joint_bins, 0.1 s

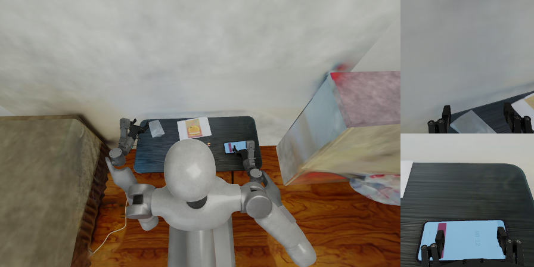R joints -47 40 5 -133 39 16 -17, 365 -258 75, 89 12 -44, 13 -99 0, 70. L joints 4 11 -31 -126 -2 49 -47, 461 324 226, 93 -25 -26, -26 -97 3, 70. Camera -146 -24 1228, 47 1 -88, -1 -100 -2

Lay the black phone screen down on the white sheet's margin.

135 128 125 130 130 133 125 255 128 128 128 128 128 128 128 255
